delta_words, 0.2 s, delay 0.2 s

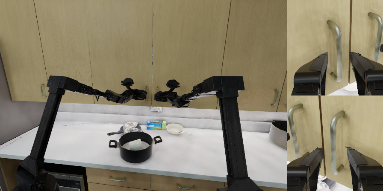R 104 210 891, -37 -1 93, 93 0 37, 30. L 4 201 903, 61 -3 79, 79 2 -61, 30. Camera 644, 0 24 97, 100 0 0

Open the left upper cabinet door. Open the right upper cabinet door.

R left 10 down 9 away 18 tipnear 1 close 10 L right 13 down 11 away 16 tipnear 1 close 10
